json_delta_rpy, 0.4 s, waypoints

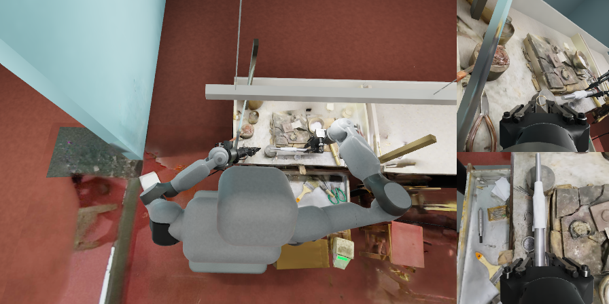R 421 -404 66, 0 24 -97, 100 1 0, 23. L 421 -145 80, 40 -73 -55, -33 -68 65, 20. Camera -19 17 1312, 32 0 -95, 2 -100 1

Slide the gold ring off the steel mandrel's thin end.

{"right": {"position": {"x": 1.8, "y": -5.4, "z": -32.1}, "rotation": {"roll": 0.0, "pitch": 0.1, "yaw": 0.5}, "grip": 0.00}, "left": {"position": {"x": 1.1, "y": -3.8, "z": -23.2}, "rotation": {"roll": 30.8, "pitch": -8.2, "yaw": -11.5}, "grip": 0.00}}
